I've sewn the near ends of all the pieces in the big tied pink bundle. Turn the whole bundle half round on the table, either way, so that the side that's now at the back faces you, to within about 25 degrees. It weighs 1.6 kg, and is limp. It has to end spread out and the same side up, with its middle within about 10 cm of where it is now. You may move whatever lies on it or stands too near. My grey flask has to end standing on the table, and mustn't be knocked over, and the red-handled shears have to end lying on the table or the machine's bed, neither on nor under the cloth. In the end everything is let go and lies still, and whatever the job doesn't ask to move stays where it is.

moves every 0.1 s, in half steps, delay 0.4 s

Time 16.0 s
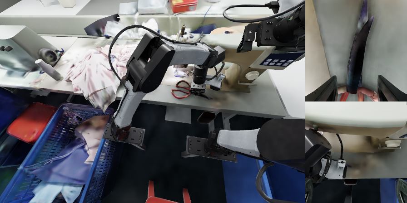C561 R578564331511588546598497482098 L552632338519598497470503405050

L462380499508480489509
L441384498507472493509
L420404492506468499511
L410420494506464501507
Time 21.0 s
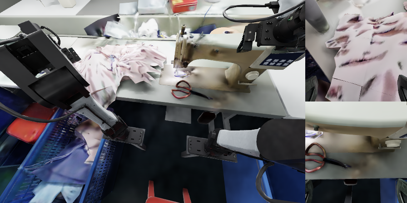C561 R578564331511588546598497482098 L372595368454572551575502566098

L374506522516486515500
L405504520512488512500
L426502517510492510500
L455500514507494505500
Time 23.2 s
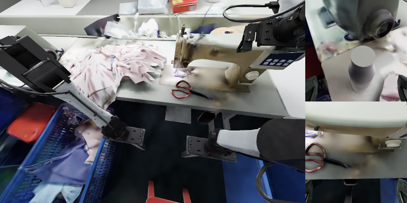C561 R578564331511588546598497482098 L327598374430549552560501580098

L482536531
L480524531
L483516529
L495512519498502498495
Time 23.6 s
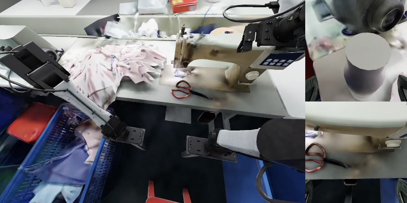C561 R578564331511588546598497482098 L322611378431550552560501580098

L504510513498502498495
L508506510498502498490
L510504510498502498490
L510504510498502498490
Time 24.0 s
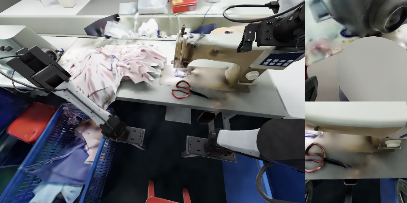C561 R578564331511588546598497482098 L317615381431550552560501580097

L511506508498502498490
L507506505498500498490
L507506505498500498490
L507504505500500500490
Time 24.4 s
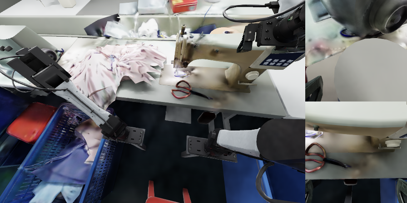C561 R578564331511588546598497482098 L317615381431550552560501580084

L503502505500500500490
L502502500500500500490
L500502498500500500490
L499502496500500500490
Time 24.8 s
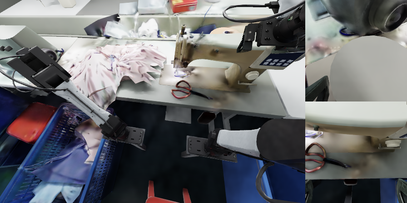C561 R578564331511588546598497482098 L317615382431551552561500580068

L497502495500500500490
L499502496500500500490
L500502498500500500495
L500502498500500500495
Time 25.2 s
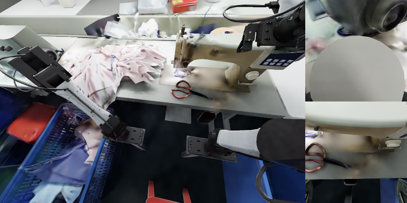C561 R578564331511588546598497482098 L318616383432551552561500579054

L500476498500500500495
L500450500500500500505
L502450500
L500452502
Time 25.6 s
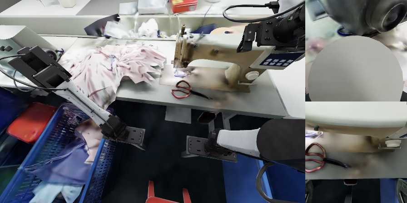C561 R578564331511588546598497482098 L318616383432551552561500579053

L498452502503500505500
L498452502503500505500
L498452502503500507500
L497452504505500507500
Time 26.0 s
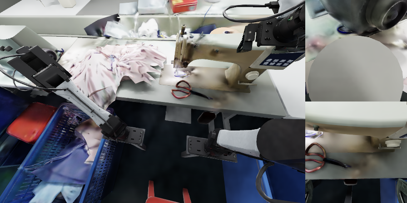C561 R578564331511588546598497482098 L318615382433553552561500579053

L496452501505500507500
L496454501505500507500
L495456503505500507500
L497456504505500507500
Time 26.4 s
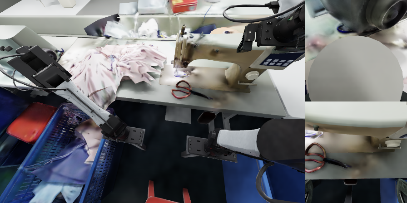C561 R578564331511588546598497482098 L319615382433554551561500579053

L495458503505500507500
L495464503505500507500
L498478502
hold
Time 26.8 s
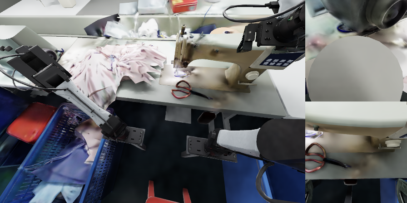C561 R578564331511588546598497482098 L319615382433554551561500579053

L500508500
L500508500
L500510500
L500512500
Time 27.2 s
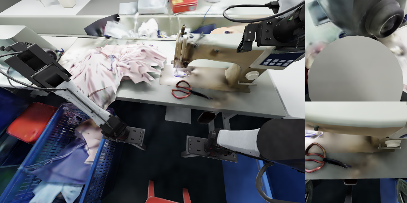C561 R578564331511588546598497482098 L318609383432551552561500579053

L500510500
L500512500
L500512500
L500510500
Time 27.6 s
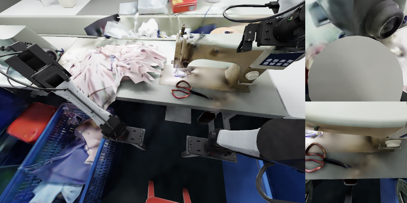C561 R578564331511588546598497482098 L318609383431550552561500579053

L500512500
L471512493498496498500
L442512484498492498500
L438514483498492498500
L428532471497490495500
L420546468495488493500
L435548476497492493500
L441550477497492495500
L445552480497492495500
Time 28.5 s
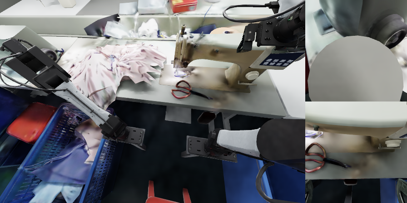C561 R578564331511588546598497482098 L311604382429548551559500581053

L460560487497494495500
L476572486497496493500
L490572488495498493500
L494568491497498493500
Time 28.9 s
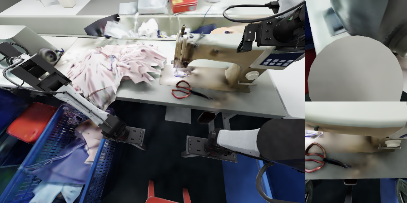C561 R578564331511588546598497482098 L301606379427549548555500584053

L496566489495498491540
L500572488494498489540
L502576486492500486527
L502576486492500486507
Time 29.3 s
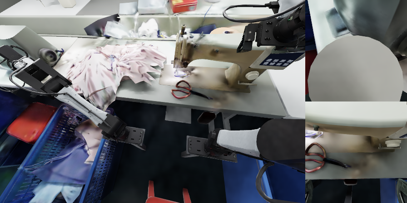C561 R578564331511588546598497482098 L297609379425547547554501584053

L503578484490500486500
L503578484490498486500
L504578487492500486500
L504568491492500486500
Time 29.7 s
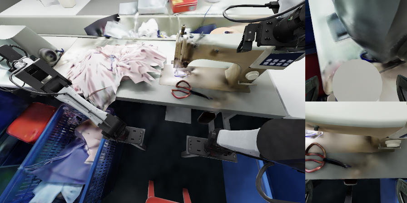C561 R578564331511588546598497482098 L297607379424544548554501584096

L532524477495500491500
L559472464
L572404458
L543356477508500514500
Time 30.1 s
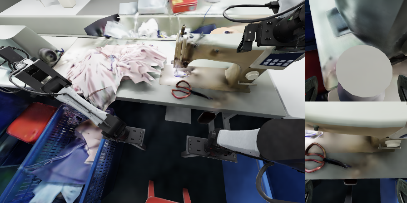C561 R578564331511588546598497482098 L297612378425548546553501585098

L511358496511500518500
L524372488509500516500
L536374482506500509500
L540340479506500509500
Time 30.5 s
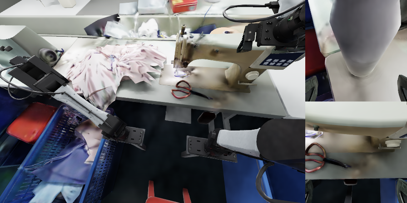C561 R578564331511588546598497482098 L306622371431559543553500585098

L522342490510500514500
L509370497511502516500
L502410502508502514500
L502432502506500509500
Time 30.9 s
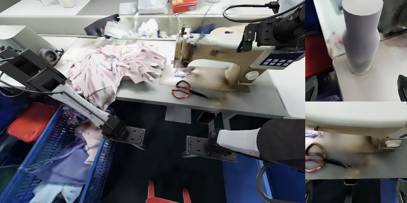C561 R578564331511588546598497482098 L311611369431558543553501585098

L499430504508500512500
L497428504508500514500
L499430504508500512500
L499436504506500511500
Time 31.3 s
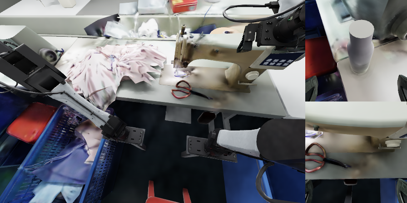C561 R578564331511588546598497482098 L313602367430556543553501585098

L500456502505500507500
L502486502
L502510502
L502518502
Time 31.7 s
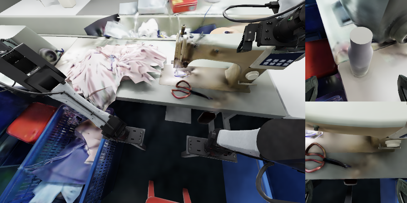C561 R578564331511588546598497482098 L312597367428553544553501585098

L502518502
L502516502
L502516502
L502516502
